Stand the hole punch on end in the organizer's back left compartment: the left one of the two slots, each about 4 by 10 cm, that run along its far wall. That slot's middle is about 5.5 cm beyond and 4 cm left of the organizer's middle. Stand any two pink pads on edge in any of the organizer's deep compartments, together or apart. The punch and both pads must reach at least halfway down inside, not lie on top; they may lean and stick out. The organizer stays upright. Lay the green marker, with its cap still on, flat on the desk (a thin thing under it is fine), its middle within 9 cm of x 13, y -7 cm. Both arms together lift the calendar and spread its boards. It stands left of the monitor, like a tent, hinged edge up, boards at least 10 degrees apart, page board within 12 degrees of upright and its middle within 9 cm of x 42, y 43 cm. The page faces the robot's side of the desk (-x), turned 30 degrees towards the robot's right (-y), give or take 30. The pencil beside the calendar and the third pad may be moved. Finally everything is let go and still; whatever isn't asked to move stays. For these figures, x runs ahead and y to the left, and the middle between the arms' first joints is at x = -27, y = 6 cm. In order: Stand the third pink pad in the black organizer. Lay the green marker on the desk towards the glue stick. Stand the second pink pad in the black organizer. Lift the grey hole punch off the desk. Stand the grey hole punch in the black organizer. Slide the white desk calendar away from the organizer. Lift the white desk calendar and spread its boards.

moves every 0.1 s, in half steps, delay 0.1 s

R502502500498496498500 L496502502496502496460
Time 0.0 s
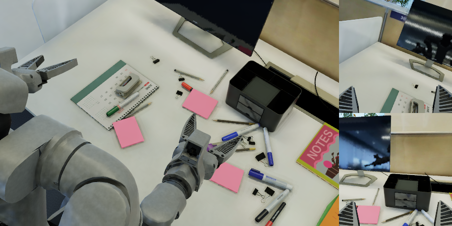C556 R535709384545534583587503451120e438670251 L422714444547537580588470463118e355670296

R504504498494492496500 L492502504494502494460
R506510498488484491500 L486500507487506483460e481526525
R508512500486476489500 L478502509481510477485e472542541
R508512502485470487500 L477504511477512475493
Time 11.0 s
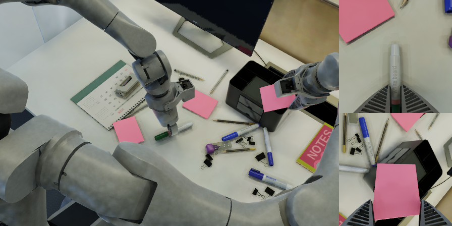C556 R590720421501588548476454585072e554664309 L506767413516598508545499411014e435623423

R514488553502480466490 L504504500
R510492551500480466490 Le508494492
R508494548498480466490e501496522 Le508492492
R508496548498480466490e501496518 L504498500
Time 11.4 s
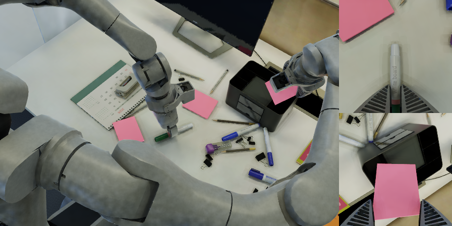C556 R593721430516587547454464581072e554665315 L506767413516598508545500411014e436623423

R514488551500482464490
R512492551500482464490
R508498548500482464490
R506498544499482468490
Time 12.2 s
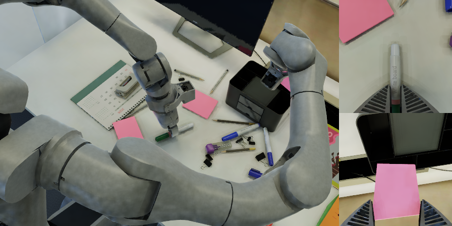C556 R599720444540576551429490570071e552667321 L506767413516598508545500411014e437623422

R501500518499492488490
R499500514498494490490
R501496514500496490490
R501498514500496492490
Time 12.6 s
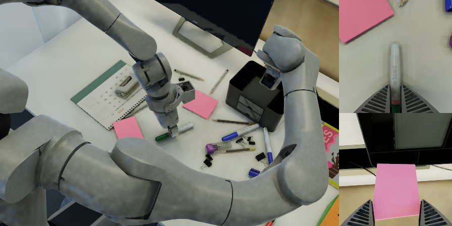C556 R600720446544573552426496567071e552668322 L506767413516598508545500411014e437623422

R501500514500496492490
R503498512500496492490
R500498508500496494490
R498498506
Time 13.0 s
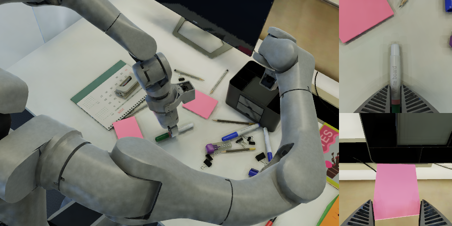C556 R600721448546571553424500565071e551668323 L506767413516598508545500411014e437623422

R498498504
hold
hold
R502508502
R502518502
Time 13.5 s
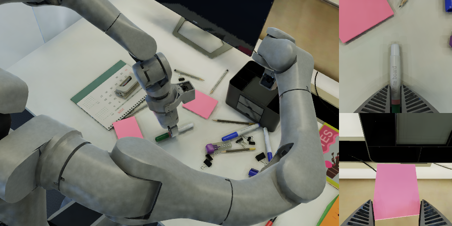C556 R600721449546571554424500565071e551669323 L506767413516598508545500411014e437623422

R500532500
R500544496
R500550496
R498552494
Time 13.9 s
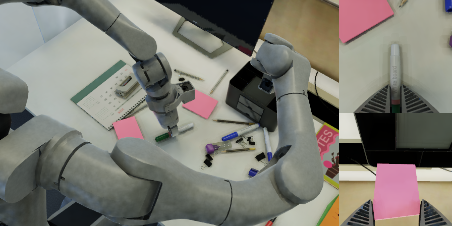C556 R601727449546570554424500565071e550671322 L506767413516598508545500411014e437623422

R496554494
R494552492
R496538494
R498532494
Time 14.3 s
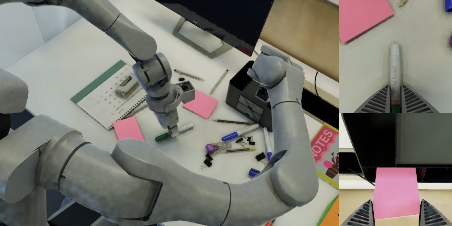C556 R600735448546571554424500565071e549673321 L506767413516598508545500411014e437623422

R498528496
R496530494
R498524496
R498522496
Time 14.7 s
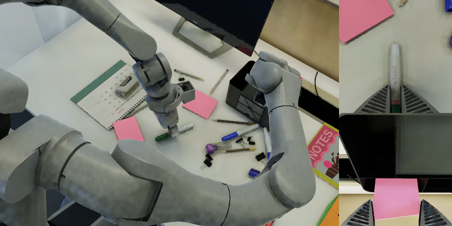C556 R600740448546571554424500565071e548675320 L506767413516598508545500411014e437623422

R498514496
R498514496
R500514496
R500516496
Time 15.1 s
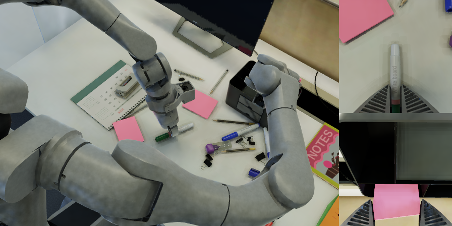C556 R599741448546571554424500565071e548676320 L506767413516598508545500411014e437623422

R498516496
R498514496
R500510496
R500506496
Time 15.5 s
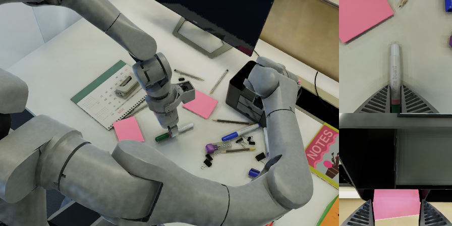C556 R599743448546571554424500565071e547676320 L506767413516598508545500411014e437623422

R500506498
R500506498
R500504498
R500504498
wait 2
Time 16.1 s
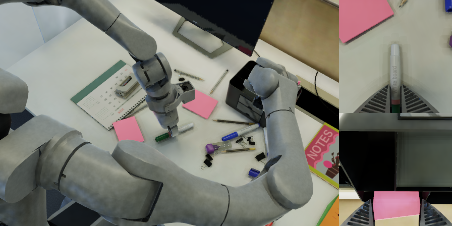C556 R599744447546571554424500565071e547676320 L506767413516598508545500411014e437623422

hold
hold
R500500500500502500514 L500500500500500500540
R500500500500502500512 L500500500500500500540
R500500498500500500509 L500500500500500500540
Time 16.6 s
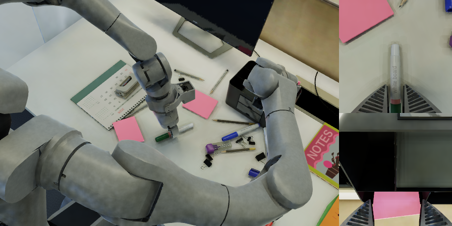C556 R599744447546571554424500565081e547677320 L506767413516598508545500411045e437623422

L500500500500500500526
L500500500500500500517
L500500500500500500508
hold
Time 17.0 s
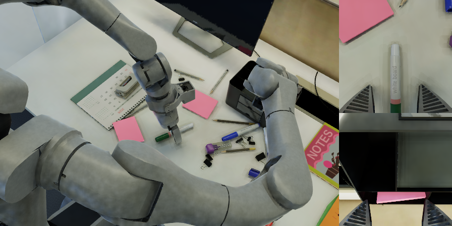C556 R600744447546571554424500565081e547676319 L506767413516598508545500411070e437622422

hold
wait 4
R494474494 L500480500
R489448487 L500462500
R485428485500502502500 L496440510
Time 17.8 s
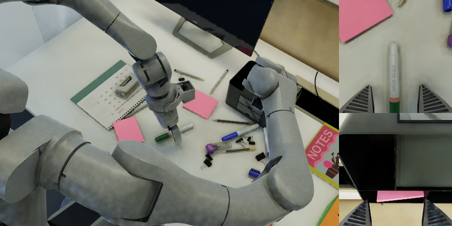C556 R598740446546571553424500565081e548675318 L506764412517598507545499411070e435620423

R479424481500502506500 L487428517502498500500
R471442487499504512500 L468446535504490498500
R465468486497506518500 L452468548504486496500
R468482493497504516500 L456484544504488496500
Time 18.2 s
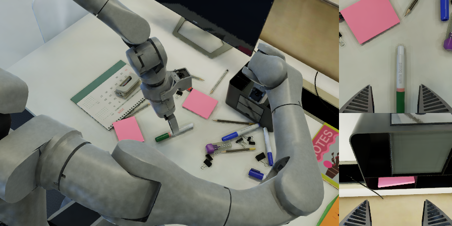C556 R591731441541576550426495567081e550671317 L500755416517598509549500413070e429612426

R468490497499506516500 L458488546504488494500
R460498496497508522500 L450492552506486494500
R458502496497508524500 L443494555506484494500
R462500496497508524500 L447494554504484494500
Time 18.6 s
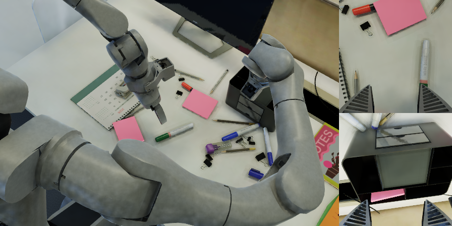C556 R583732439531583546431486571081e551671319 L491753425519597514557501418070e418610432

R460502494497508524500 L445494556504484494500
R462502494497508524500 L447492554504484494500
R460502494497508524500 L445492554504484494500e447482512
R460502494497508524500e508482500 L445492556506484494500e450482508
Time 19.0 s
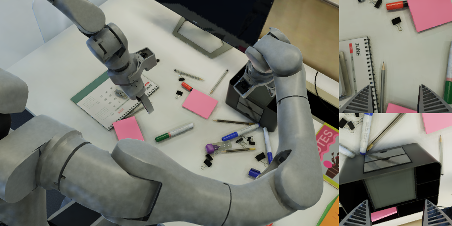C556 R573734437518589542438478575081e551670321 L479753434520596518566500425070e407608436

R462502496499508524500e510480498 L453490554506486494500
R470498495499510522500 L452490552504486494500
R464504492497510524500 L448492552504484494500
R460510490495510524500 L450492552504484494500
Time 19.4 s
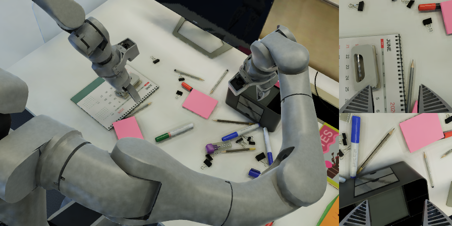C556 R564735435504592539446469579081e552669321 L468753444521595523573500432070e397606437

R450512490495512528500e506486496 L456492544504486494500
R441514485495514532500e508486490 L462494538504488494500
R449502488497518530500 L481494523502494496500
R445508485495520530500 L497496512
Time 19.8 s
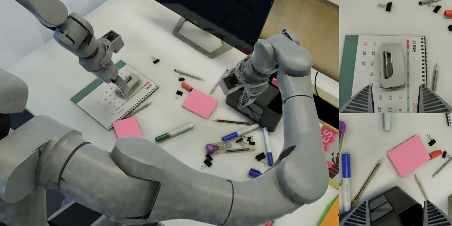C556 R552738432488592536461462584081e552668319 L460752450522594526578500438070e389606437

R437518479493522530500 L502498504
R437516481495524528500e506494466 L502498504e512488497
R437516477495526526500e508490456 Le516486495
R445510479497528522500 L504496504
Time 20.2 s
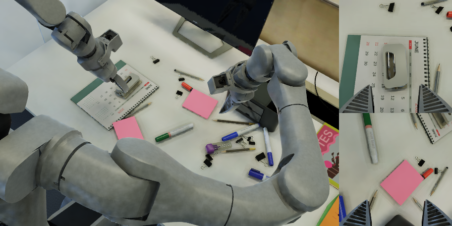C556 R538741428475590535483460590081e552668313 L461752451522594526578499437070e388605437

R443512477497530520500
R441516475495530520500
R439516473495534520500
R439514473495536518500
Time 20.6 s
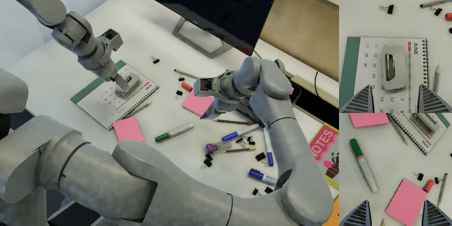C556 R526743424469587539509462592081e552668305 L461752451522594527578500437070e389604437

R441518469493536516500
R441516471493536516500 Le512490497
R439516471493536516500 Le512490497
R439516471493536516500 L504498502
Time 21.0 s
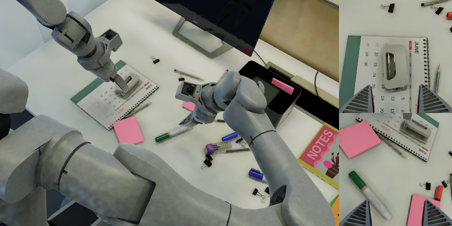C556 R513746419470585543536468588081e551669298 L461752451522594527578500437070e390603437

R439516471493536514500e479530477 L500500500
R439516471495536514500e473542481
R428526463493536518500
R428526461491536518500
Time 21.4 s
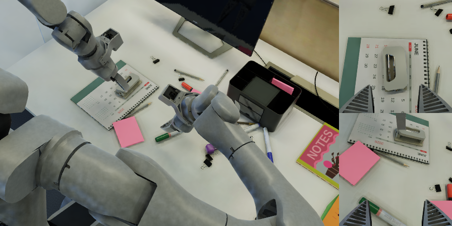C556 R501748414473583548560475576081e546675294 L461751451522594527578499437070e391603437

R431520467493534518500
R431518469493534518500
R429520467493536518500
R431518469493532518500
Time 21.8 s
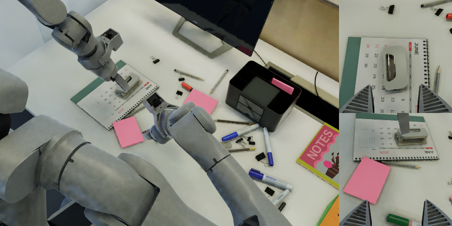C556 R490751409477582552579485559081e537687292 L461752451522594527578500437070e391603436

R447514476493520514500 Le510494496
R459510484496516510500 Le510494496
R466504488498518508500
R474504491498518506500
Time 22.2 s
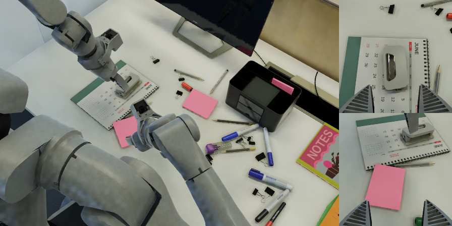C556 R480753405476582552588495548081e526697292 L461752451522594527578500437070e392602436

R486504495500514504500
R488506495500510504500
R484504493498508506500
R488502495498508504500e498502500
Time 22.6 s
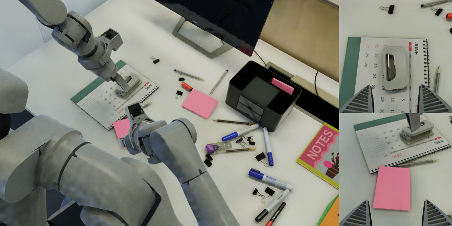C556 R476754403478582553591498541081e522699291 L461751451522594527578499437070e392602436

R496504498500508502500
R496502500500506502500
R492504496498506502500
R490502498498506502500e512494503
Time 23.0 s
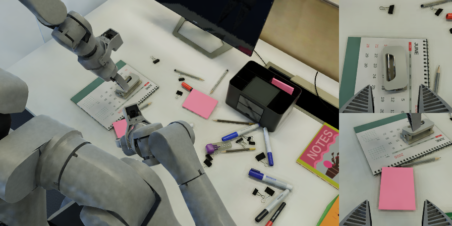C556 R475754403479582554593500537081e522699290 L461752451522594527578499437070e392602436

R496502500e532480501
R512500507
R510500504
hold
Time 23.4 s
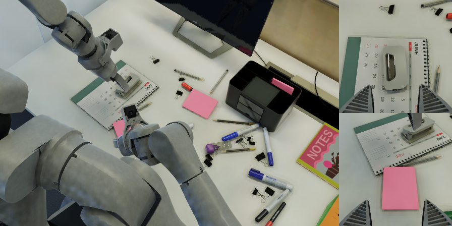C556 R474754402479582554594500535081e524698291 L461752451522594527578499437070e392602436

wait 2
R504514510500500500507
R507526518500498500507
R507534524502498498505e530482509
R505532522e528482511
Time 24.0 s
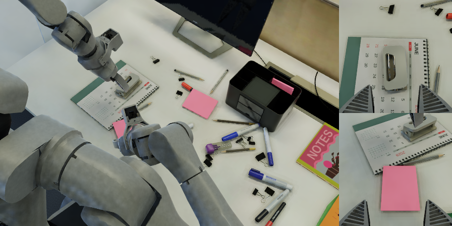C556 R473759404478582553593501537088e525697291 L461752451522594527578499437070e392602436

R511522523
R509518518
R501518512
R499514512e514492511
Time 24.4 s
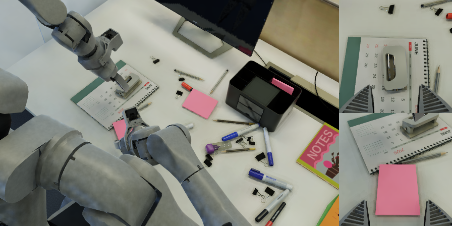C556 R474764407479582554593500536088e528696293 L461752451522594527578499437070e392602436

R500512510e516490511
R509506514
R506508510
R502506506
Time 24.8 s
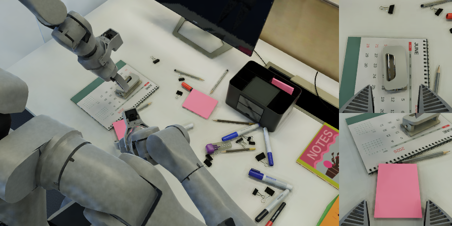C556 R473766408479582554593500536088e530695294 L461752451522594527578499437070e392602436

R502504504
R502504504e510494506
R502504504e512492507
R508502506
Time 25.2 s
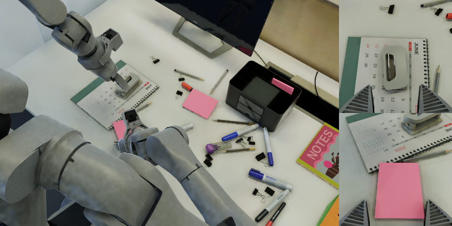C556 R473767408479582554593500537088e530695294 L461752451522594527578499437070e392602436

R504502504
hold
hold
hold
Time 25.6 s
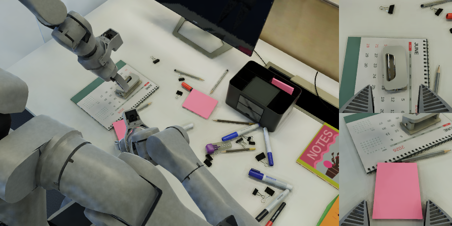C556 R473768408479582554593500536088e531694294 L461752451522594527578499437070e392602436

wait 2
R502500502500500500475
R500500500500500500475
R500500500500500500489
R500500500500500500492
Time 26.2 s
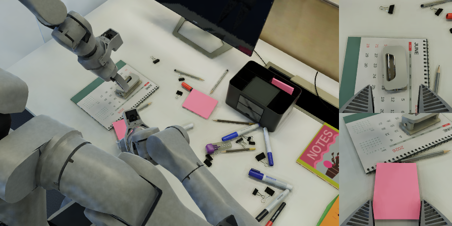C556 R473768408479582554593500536072e531694295 L461752451522594527578499437070e392602436

R500500500500500500492
R500500500500500500492
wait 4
R500482500 L504514502500494500500
R500464500 L508526506502488500500
R510442506500496498490 L510538510502490500500
R520430511500492494490 L510544510500494500500
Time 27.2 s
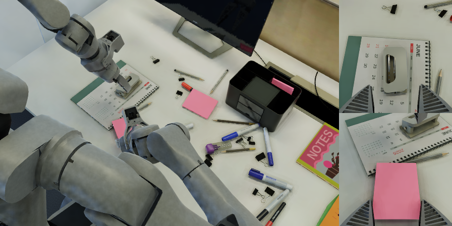C556 R473762408478582553593500537072e532693297 L462755452521594529581500442070e395605437

R519446513502494494490 L506532508
R535462520502486490490e546458534 L506530506
R553468524503478484490e562440541 L510532508
R561468531505482482490 L510528508
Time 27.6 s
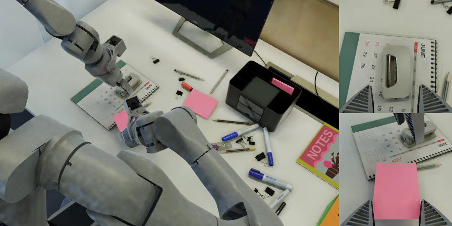C556 R479754411478583551588495547072e538688303 L463762454520594528582500443070e398610438

R563468531505480482490 L508520506
R559470527501474482490 L508516506
R557472525503480484490e543440526 L508512506
R559470529503482482490e541436520 L506506504
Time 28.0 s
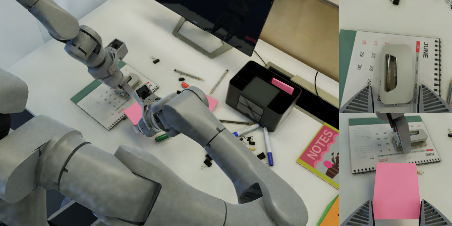C556 R488750415479585549579485559072e546678308 L463766455520594528582500443070e400613438

R568462535505478480490 L506500502
R562462537505480484490 L506498502
R559466531503480484490 L504498502
R563466531503478482490 L502500502
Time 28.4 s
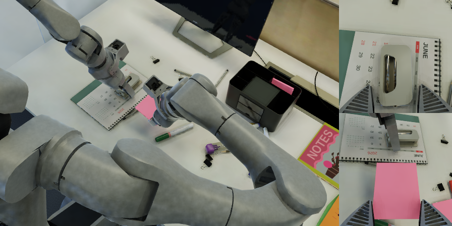C556 R499745419482586547566476571072e552668311 L464766455520594528582500443070e400614439

R555466531505482484490
R557466531505480484490
R561468529503476484490
R555468529503480486490
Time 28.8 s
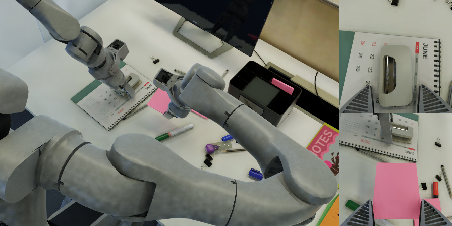C556 R510740424484588545551468580072e555661312 L464766455520594529582500443070e400614439

R555468531503480484490
R559468529503476482490
R553470526503482486490
R553470526503482486490
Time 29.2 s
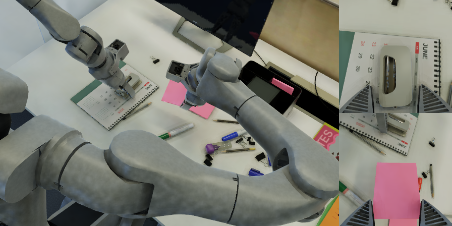C556 R520734430487589545535462586072e557656312 L464766455520594529582500443070e400614439

R559470527503476482490
R551474524503480486490
R551474524503480486490
R559474525501476482490
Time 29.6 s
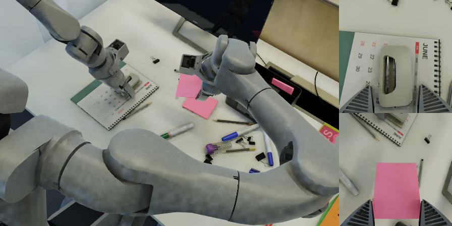C556 R530730434490589544518458589072e558653313 L464766455521594529582500443070e400614439

R549476520501480484490e500500510
R549478520503480482490e499500512
R555482521501478480490
R543486514501484486490
